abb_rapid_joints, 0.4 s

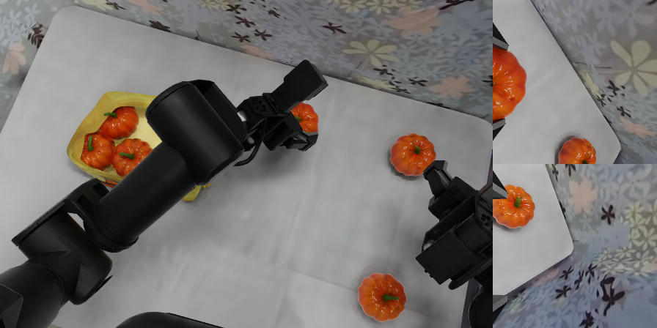R joints 10 -23 -3 -133 -75 53 -74, 400 -291 174, 64 -30 -71, -42 -91 0, 95. L joints -18 11 -32 -114 9 79 -11, 456 2 113, 48 -42 -77, -66 -75 0, 73. Camera 157 16 850, 25 8 -97, 29 -96 0
T_ROB_R: MoveAbsJ [9.6,-22.6,-2.6,-133.3,-75.2,52.8,-74.4], vmax, fine, tool0;
T_ROB_R: g_MoveTo 95.3;
T_ROB_L: MoveAbsJ [-18.3,11.4,-32.1,-114.1,9.0,79.0,-10.7], vmax, fine, tool0;
T_ROB_L: g_MoveTo 73.2;

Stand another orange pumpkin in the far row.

T_ROB_R: g_MoveTo 95.8;
T_ROB_L: MoveAbsJ [-30.9,0.6,-42.5,-90.1,28.7,68.6,13.2], vmax, fine, tool0;
T_ROB_L: g_MoveTo 50.0;
